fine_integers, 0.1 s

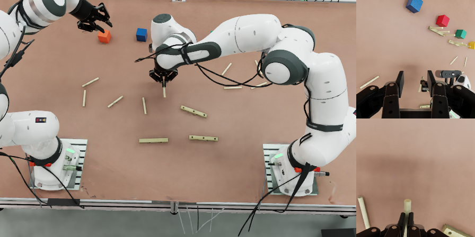R 336 61 94, -20 0 -98, 10 -100 -2, 7. L 456 294 331, 17 -47 -87, 29 -82 50, 40. Camera -315 0 1169, 40 -1 -91, 2 -100 2
33558,6084,9440,-31114,-1536,3192,733,45636,29438,33079,25897,4424,1189,4029

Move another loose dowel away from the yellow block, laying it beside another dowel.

33698,9735,7758,-31269,-1326,3332,38,45633,29437,33083,25905,4437,1169,4063
